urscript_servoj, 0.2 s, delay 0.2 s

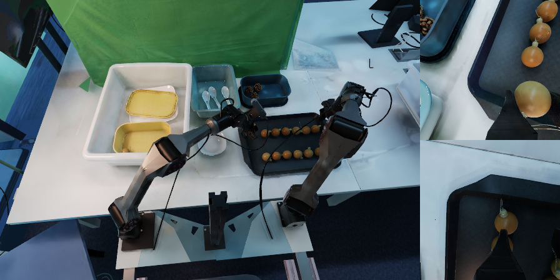R joints -35 111 -87 3 66 43, 335 -526 88, 6 -4 -100, -98 -20 -5, 52. L joints -56 133 -119 -1 45 15, 341 -198 97, 31 -48 -82, -92 -38 -12, 36. Camera -179 15 893, 51 -3 -86, -7 -100 -1
servoj([-0.6120, 1.9460, -1.5183, 0.0441, 1.1459, 0.7464]) # right
rq_move(123) # right
servoj([-0.9698, 2.3226, -2.0697, -0.0150, 0.7794, 0.2590]) # left
rq_move(164) # left

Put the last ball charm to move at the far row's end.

servoj([-0.9943, 2.4666, -2.1553, 0.0121, 0.6965, 0.2327]) # left
rq_move(191) # left
